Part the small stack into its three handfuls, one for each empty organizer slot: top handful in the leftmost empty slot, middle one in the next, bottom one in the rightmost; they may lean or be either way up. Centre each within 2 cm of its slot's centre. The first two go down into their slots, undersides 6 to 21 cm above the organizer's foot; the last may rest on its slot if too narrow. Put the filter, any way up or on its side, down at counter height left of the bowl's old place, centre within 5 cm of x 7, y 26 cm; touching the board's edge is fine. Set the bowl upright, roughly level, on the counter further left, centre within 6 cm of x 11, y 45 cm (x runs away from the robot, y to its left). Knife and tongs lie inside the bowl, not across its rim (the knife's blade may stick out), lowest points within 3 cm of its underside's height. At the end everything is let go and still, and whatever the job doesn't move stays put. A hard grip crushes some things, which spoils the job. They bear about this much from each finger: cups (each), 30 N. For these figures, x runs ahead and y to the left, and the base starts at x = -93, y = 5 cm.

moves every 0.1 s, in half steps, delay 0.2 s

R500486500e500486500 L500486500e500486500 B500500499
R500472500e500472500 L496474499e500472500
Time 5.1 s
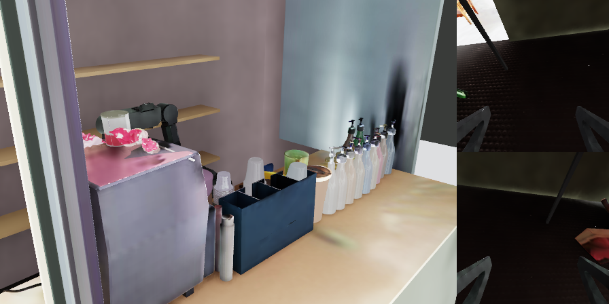C520 R407767707554550433429484431099e320747787 L504770806566553447432515428099e424747892

R499458499e500458500 L496462499e500460500
R500448500e501448501 L496450499e500448500
R501438499e501440501 L497442500e500440500
R500430500e500432500 L497434500e500432500
R500422500e500424500 L499424499e500424500
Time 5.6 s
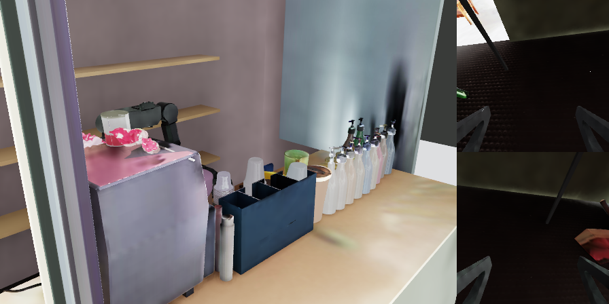C520 R407765707554551433429484431099e320744787 L504768806566553448432515428099e424744892

R500416497e501416501 L500416497e497416500
R500416497e501408501 L499416496e497408497
R499416496e501400501 L497416494e496402496
R501414496e501392504 L497416494e496394496
R501414496e503386506 L499416493e493386496
